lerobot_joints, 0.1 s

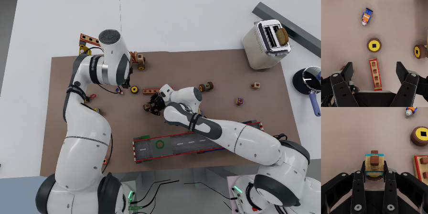R joints 27 38 19 -92 50 154 -87, 538 194 51, 3 70 -71, 100 -5 0, 32. L joints -21 22 8 -84 -3 106 -89, 665 285 177, 0 0 -100, 98 -19 0, 78. Camera 324 140 934, 23 -2 -97, -5 -100 1
{"right_j1.pos": 27.4, "right_j2.pos": 38.0, "right_j3.pos": 18.6, "right_j4.pos": -92.5, "right_j5.pos": 49.7, "right_j6.pos": 153.8, "right_j7.pos": -87.2, "right_grip.pos": 36, "left_j1.pos": -21.5, "left_j2.pos": 22.3, "left_j3.pos": 8.2, "left_j4.pos": -83.6, "left_j5.pos": -2.7, "left_j6.pos": 105.9, "left_j7.pos": -88.9, "left_grip.pos": 88}

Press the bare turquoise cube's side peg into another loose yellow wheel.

{"right_j1.pos": 27.6, "right_j2.pos": 38.0, "right_j3.pos": 18.1, "right_j4.pos": -92.4, "right_j5.pos": 49.7, "right_j6.pos": 153.6, "right_j7.pos": -87.0, "right_grip.pos": 0, "left_j1.pos": -21.5, "left_j2.pos": 22.3, "left_j3.pos": 8.2, "left_j4.pos": -83.6, "left_j5.pos": -2.7, "left_j6.pos": 105.9, "left_j7.pos": -88.9, "left_grip.pos": 89}
